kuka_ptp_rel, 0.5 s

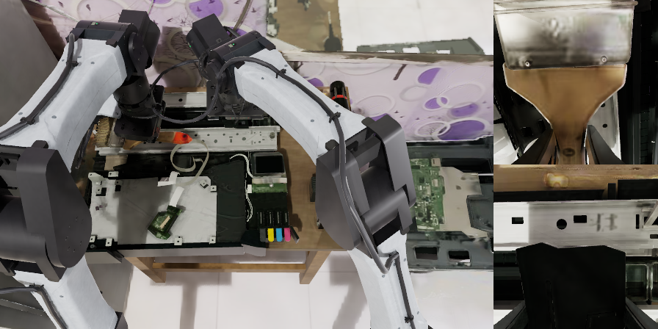R joints 34 128 117 -60 10 31, 442 35 118, 36 3 -93, 3 -100 -3, 56. L joints -7 110 96 -72 -3 -90, 377 195 135, 8 5 -100, 99 -11 7, 22. Camera -6 -5 732, 47 2 -88, 1 -100 -2

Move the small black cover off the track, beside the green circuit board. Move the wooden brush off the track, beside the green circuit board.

R: PTP_REL {A1 11.81, A2 -18.05, A3 -23.71, A4 3.26, A5 2.09, A6 11.60}
R: GRIP(31.6)
L: PTP_REL {A1 -0.51, A2 -6.46, A3 -17.37, A4 6.02, A5 -0.28, A6 -16.93}
L: GRIP(0.0)
